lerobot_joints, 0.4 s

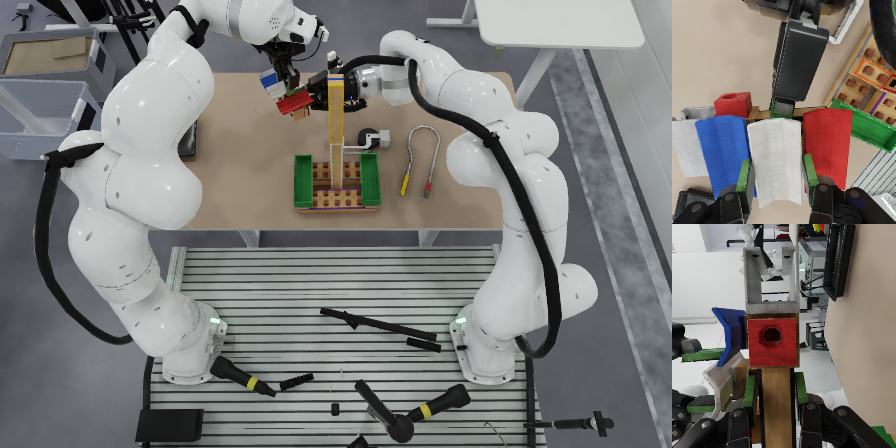R joints 18 41 7 -86 92 99 -37, 580 111 188, -25 97 2, 1 2 -100, 32. L joints -48 14 25 -88 -5 100 37, 568 138 249, 0 1 -100, -86 -51 0, 43. Camera -192 -1 1043, 41 1 -91, 0 -100 -1
{"right_j1.pos": 18.2, "right_j2.pos": 41.2, "right_j3.pos": 6.6, "right_j4.pos": -85.7, "right_j5.pos": 92.3, "right_j6.pos": 98.7, "right_j7.pos": -37.1, "right_grip.pos": 39, "left_j1.pos": -48.4, "left_j2.pos": 13.9, "left_j3.pos": 25.5, "left_j4.pos": -87.8, "left_j5.pos": -4.7, "left_j6.pos": 100.1, "left_j7.pos": 37.3, "left_grip.pos": 53}

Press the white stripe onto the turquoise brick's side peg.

{"right_j1.pos": 18.2, "right_j2.pos": 41.2, "right_j3.pos": 6.6, "right_j4.pos": -85.7, "right_j5.pos": 92.3, "right_j6.pos": 98.7, "right_j7.pos": -37.1, "right_grip.pos": 1, "left_j1.pos": -48.3, "left_j2.pos": 14.0, "left_j3.pos": 25.5, "left_j4.pos": -88.3, "left_j5.pos": -4.8, "left_j6.pos": 100.8, "left_j7.pos": 37.5, "left_grip.pos": 4}
